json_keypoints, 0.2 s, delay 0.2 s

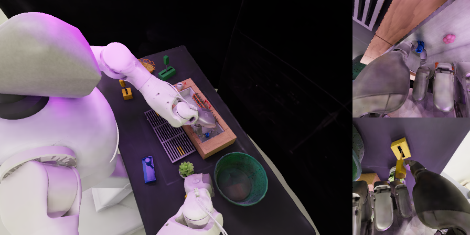R 336 -318 116, 10 -6 -99, -66 -75 -2, 19, tips -46 -82 197, -43 -108 196, -26 -77 97, -6 -79 92, 12 -86 83. L 542 -101 19, 8 -12 -99, 100 3 8, 14, tips -43 85 192, -42 109 193, -27 81 94, -5 83 90, 13 89 80. Camera 208 -429 891, 24 47 -85, 89 -46 0
{"right": {"points": [324.0, -309.9, 234.7, 349.0, -303.1, 116.0, 323.7, -332.1, 115.2], "thumb": [-45.9, -81.7, 196.7], "index": [-43.2, -107.9, 195.5], "middle": [-26.3, -77.1, 96.5], "ring": [-6.3, -78.7, 91.9], "little": [12.1, -85.8, 82.7]}, "left": {"points": [532.0, -87.0, 138.2, 558.8, -100.6, 20.8, 525.4, -101.8, 18.1], "thumb": [-43.2, 84.9, 192.0], "index": [-42.0, 109.1, 192.6], "middle": [-27.1, 81.1, 94.5], "ring": [-5.3, 82.8, 90.1], "little": [12.7, 88.9, 79.6]}}

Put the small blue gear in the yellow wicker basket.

{"right": {"points": [324.0, -309.9, 234.9, 342.7, -309.9, 115.9, 329.6, -324.9, 115.5], "thumb": [-45.8, -81.7, 196.7], "index": [-43.2, -107.8, 195.5]}, "left": {"points": [528.9, -89.0, 160.6, 548.9, -102.8, 42.7, 529.0, -103.5, 41.1]}}
